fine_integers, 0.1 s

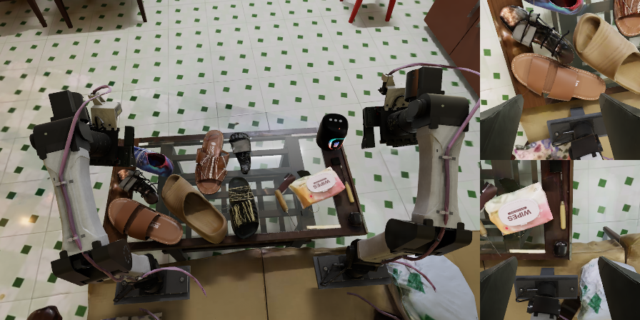R 270 -355 308, 46 -1 -89, -1 -100 1, 83. L 271 351 297, 47 -11 -88, -15 -99 5, 80. Camera -134 48 964, 50 -3 -87, -7 -100 -1
26987,-35549,30829,30433,-145,7453,8335,27072,35092,29722,29617,-2028,7478,7983

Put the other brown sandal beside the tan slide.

26997,-35547,30833,30431,-137,7464,8308,27895,35631,31489,30412,301,8028,8682
